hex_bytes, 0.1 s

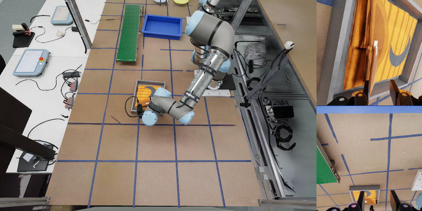R 68 697 1288, 0 79 -62, 100 -5 -5, 40. L 14 942 547, 6 72 70, -20 -67 71, 33. Camera 1027, 4 87 49, 100 -4 0

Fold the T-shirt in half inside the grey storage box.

8008008008008008008D77F885278A88F80F8318B9
